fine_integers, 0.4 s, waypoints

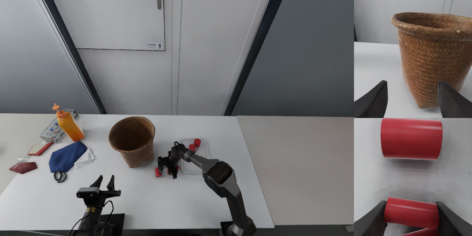R 313 13 28, -3 20 -98, 98 20 1, 51. L 191 297 212, 99 0 -15, 1 -100 4, 53. Camera -59 -5 897, 68 -2 -73, 0 -100 3
31340,1311,2779,-18864,-23165,-2048,5083,19085,29697,21213,23656,530,20248,5312

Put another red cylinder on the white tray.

31634,-511,9218,-21169,-21461,-2051,888,19086,29712,21206,23657,516,20245,5378
